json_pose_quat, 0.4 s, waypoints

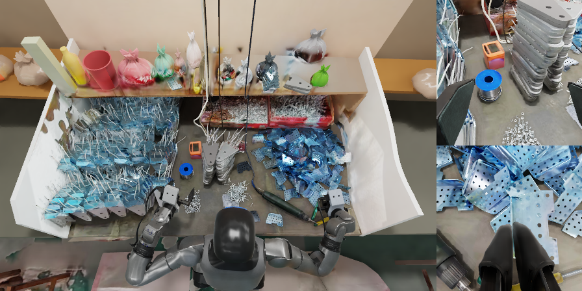R 221 -375 95, 71 15 -69, 21 -98 1, 2. L 224 195 199, 89 -31 -33, -32 -95 2, 82. Camera -107 45 1157, 47 2 -88, 4 -100 0
{"right": {"position": [0.221, -0.375, 0.095], "rotation": [0.037, -0.914, -0.099, -0.391], "gripper": 0.002}, "left": {"position": [0.224, 0.195, 0.199], "rotation": [0.105, 0.804, -0.127, 0.571], "gripper": 0.082}}

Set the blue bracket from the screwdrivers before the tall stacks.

{"right": {"position": [0.221, -0.374, 0.097], "rotation": [0.048, -0.913, -0.094, -0.393], "gripper": 0.000}}
